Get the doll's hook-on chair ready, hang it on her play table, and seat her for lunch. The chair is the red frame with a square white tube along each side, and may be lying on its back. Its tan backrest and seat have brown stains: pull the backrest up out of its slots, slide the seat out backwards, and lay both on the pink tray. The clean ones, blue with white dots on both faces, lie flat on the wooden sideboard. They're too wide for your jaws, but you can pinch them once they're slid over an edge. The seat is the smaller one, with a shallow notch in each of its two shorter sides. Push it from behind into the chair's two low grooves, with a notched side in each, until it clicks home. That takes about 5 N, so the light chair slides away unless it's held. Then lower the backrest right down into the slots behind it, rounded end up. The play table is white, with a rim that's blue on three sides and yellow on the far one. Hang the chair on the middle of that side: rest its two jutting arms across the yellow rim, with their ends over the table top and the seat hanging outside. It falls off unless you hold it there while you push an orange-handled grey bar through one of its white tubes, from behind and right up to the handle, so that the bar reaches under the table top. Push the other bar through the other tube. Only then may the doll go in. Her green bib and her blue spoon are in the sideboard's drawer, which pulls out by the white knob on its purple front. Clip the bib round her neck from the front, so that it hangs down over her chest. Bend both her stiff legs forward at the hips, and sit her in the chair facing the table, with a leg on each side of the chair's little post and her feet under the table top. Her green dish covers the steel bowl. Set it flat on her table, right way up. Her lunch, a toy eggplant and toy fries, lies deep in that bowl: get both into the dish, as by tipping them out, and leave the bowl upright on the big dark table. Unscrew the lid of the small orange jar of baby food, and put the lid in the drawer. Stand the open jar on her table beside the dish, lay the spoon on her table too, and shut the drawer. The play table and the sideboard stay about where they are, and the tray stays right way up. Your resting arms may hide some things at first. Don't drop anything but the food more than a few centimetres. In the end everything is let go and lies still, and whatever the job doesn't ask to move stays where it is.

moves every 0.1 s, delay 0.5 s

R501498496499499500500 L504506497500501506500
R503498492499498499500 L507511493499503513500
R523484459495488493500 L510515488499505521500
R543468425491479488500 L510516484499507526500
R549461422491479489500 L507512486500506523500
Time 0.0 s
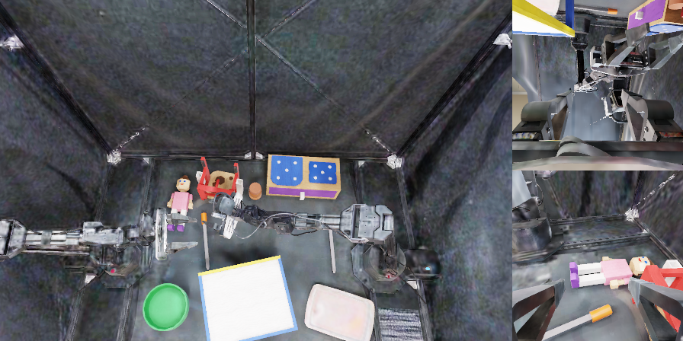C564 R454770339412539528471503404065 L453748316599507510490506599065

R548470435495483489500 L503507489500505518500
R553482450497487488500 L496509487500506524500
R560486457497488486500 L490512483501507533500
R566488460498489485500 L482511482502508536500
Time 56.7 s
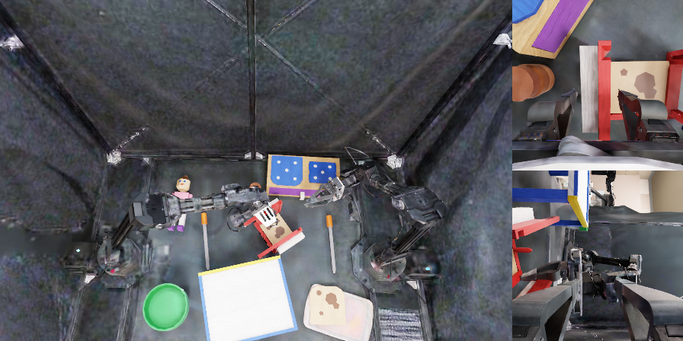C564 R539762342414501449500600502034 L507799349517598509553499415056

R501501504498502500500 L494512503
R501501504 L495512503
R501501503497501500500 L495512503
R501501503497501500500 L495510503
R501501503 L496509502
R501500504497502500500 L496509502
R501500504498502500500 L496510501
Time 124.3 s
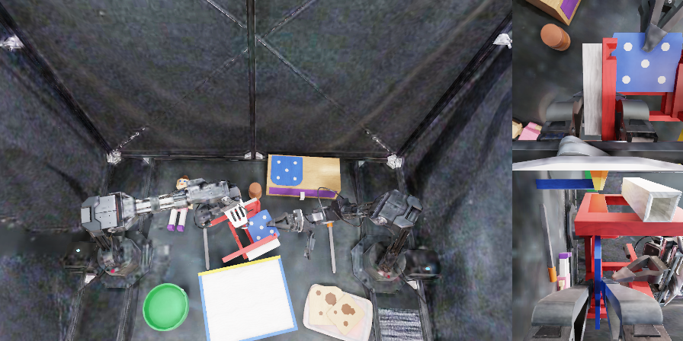C564 R506776329401500483500600498005 L484770340515599507543500410028

R488499494
R488498494
R488498494
R489498495
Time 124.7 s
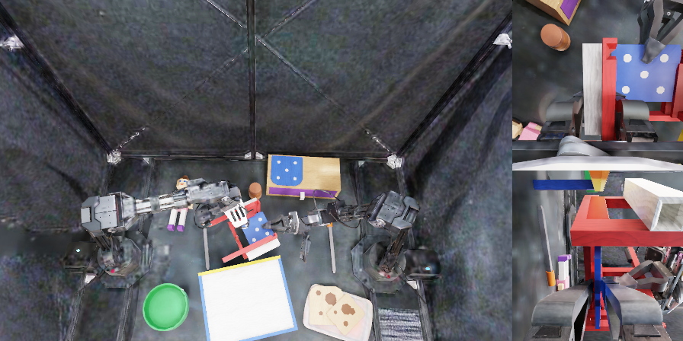C564 R502776327401500483501600498005 L484770340515599507543500410028

R491498497
R493498498
R495498498
R497497498 L503500500
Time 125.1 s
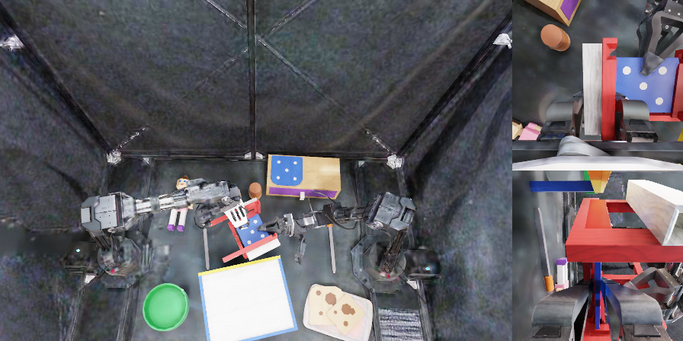C564 R498776325402500483501600498005 L485770340516598507543500410028

R497497497 L503500499
R497497497 L503500500
R497497497 L503500500
R497497497 L503500499
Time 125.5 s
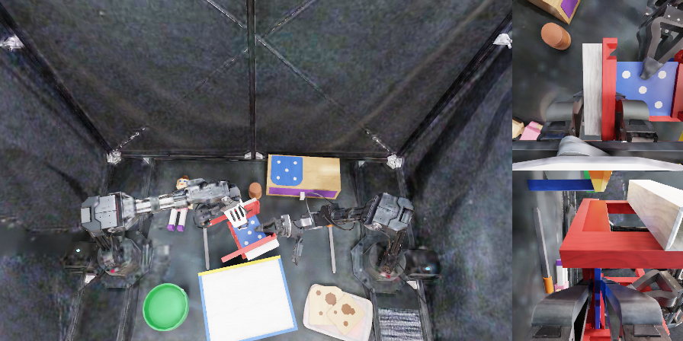C564 R496776325401501484501600498005 L484770340514599507542501409028

R497497497 L503500499
R497497497500499500525 L503500499
R497497497499499500525 L503500500
R498497498499499501518 L502500499
R500498500
hold
R500498501
R500498501
hold
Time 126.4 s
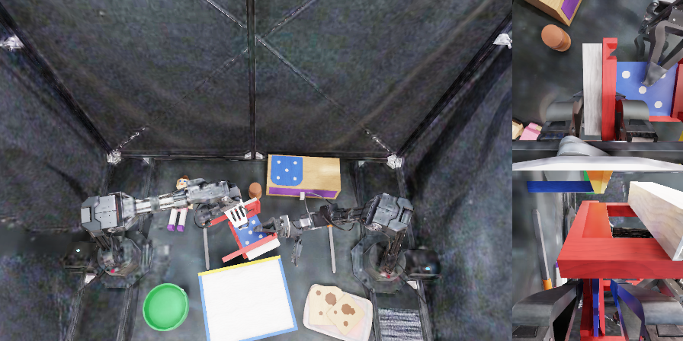C564 R495776324402500483501600498027 L485770340516598508542500409028

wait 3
R512499507
R524499512
R532498519501500499500
R535496520
R530487529509494499500
R524478536517487498500
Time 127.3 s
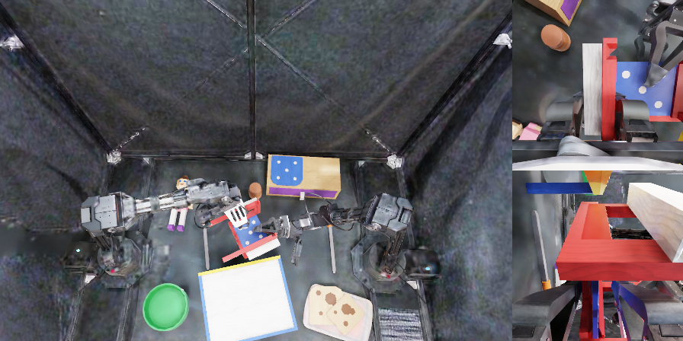C564 R495776324402500482500600498029 L485770340516598508543500410028

R519469549525482497505 L506510507495497496490
R517465554529480496505 L511519516490493492490
R517465553530479495500 L517538525491491494490
R516468551530480495500 L518552530494491497490
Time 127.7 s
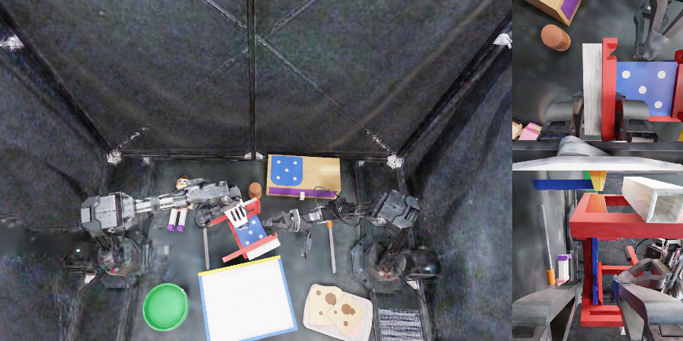C564 R503776329402501481501600499029 L485770340516598507543500410028

R515479550529482494500 L516555517501497504490
R514489550528484492500 L512552506508503509490
R515503554531486488500 L508540499509505509490
R516514559534488486500 L509529496507505505490
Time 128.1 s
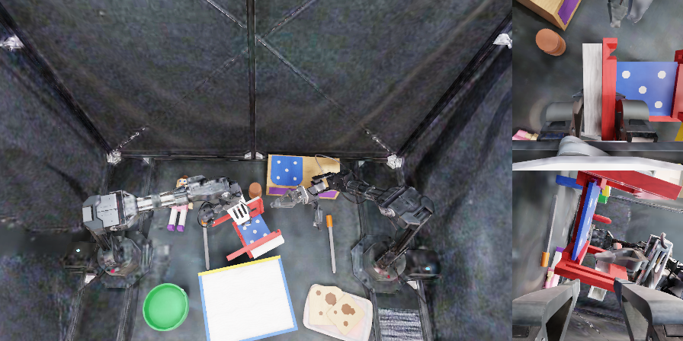C564 R511765346409514461503596527033 L488773342522598502547491412028

R516526561536491484500 L505521499504502502490
R516534560537493483500 L502519501
R514533555534495485500 L500516502
R512529549531495487500 L497516501
